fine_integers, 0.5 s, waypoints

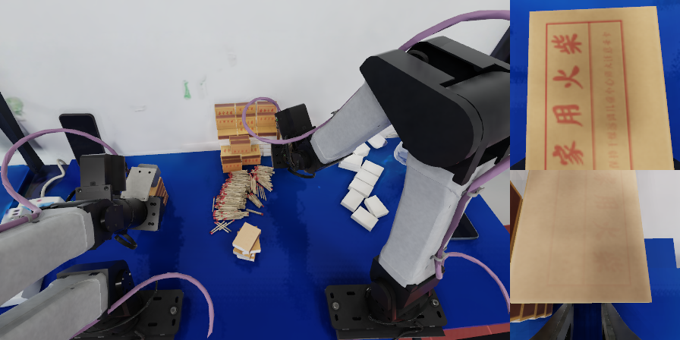R 384 -95 14, 68 5 -73, 9 -100 1, 20. L 212 228 19, 55 -6 -84, -11 -99 0, 38. Camera -86 7 546, 61 -2 -79, -3 -100 1
38355,-9498,1377,-28963,-1401,-11510,1962,21226,22816,1926,29726,-1698,8890,3791

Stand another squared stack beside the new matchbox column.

37501,-9614,1564,-28977,-1395,-11505,1957,21242,22819,2837,29726,-1721,8896,2984
